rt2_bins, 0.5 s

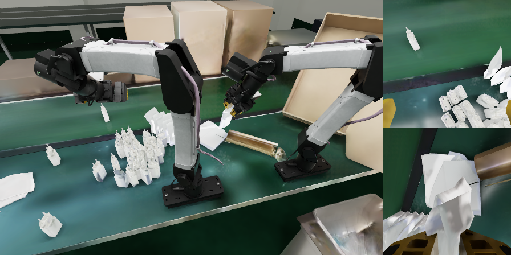R 205 12 177, 41 17 -90, -79 -42 -44, 14. L 265 442 263, 72 -14 -68, -18 -98 1, 94. Camera -361 305 613, 74 -19 -65, -24 -97 0

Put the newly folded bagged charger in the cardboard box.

0 142 72 129 129 114 84 255 128 128 128 128 128 128 0
